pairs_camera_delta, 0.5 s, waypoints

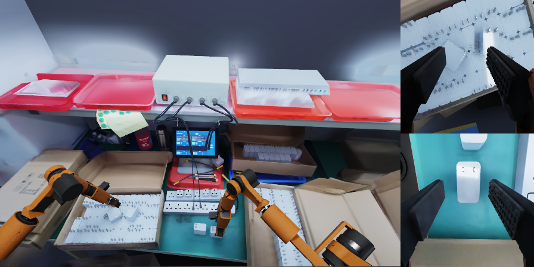R 77 413 839, -9 73 68, 9 -67 73, 49. L -367 290 798, 10 55 83, 94 23 -26, 46. Base. Camera 961, 0 -73 -68

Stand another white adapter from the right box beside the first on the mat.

R: position x=+17 y=-36 z=-46 rotation rx=+0.4 ry=-0.1 rz=+0.0 grip=+1 | L: position x=+0 y=+0 z=+0 rotation rx=-0.1 ry=-0.1 rz=+0.0 grip=+2 | base forward=+0 left=+0 turn_left=+0.0
